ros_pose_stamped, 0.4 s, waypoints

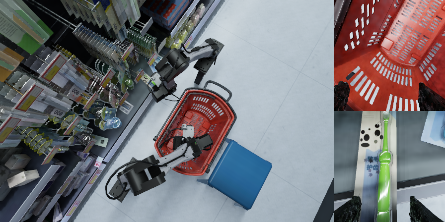R 197 -148 227, 59 -13 -80, -20 -98 2, 50. L -134 93 433, 20 -11 -97, -86 -49 -12, 70. Camera -89 173 1488, 11 -16 -98, -84 -55 0
right_pose: {position: {x: 0.1974, y: -0.1479, z: 0.2273}, orientation: {x: 0.943, y: -0.093, z: 0.316, w: 0.040}}
right_gripper: {position: 0.0502}
left_pose: {position: {x: -0.1341, y: 0.0928, z: 0.4328}, orientation: {x: -0.855, y: 0.505, z: -0.115, w: 0.004}}
left_gripper: {position: 0.0700}

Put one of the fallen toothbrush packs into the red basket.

right_pose: {position: {x: 0.2093, y: -0.1429, z: 0.2161}, orientation: {x: 0.938, y: -0.091, z: 0.332, w: 0.033}}
right_gripper: {position: 0.0504}
left_pose: {position: {x: -0.1350, y: 0.0911, z: 0.4330}, orientation: {x: -0.852, y: 0.510, z: -0.116, w: 0.002}}
left_gripper: {position: 0.0704}
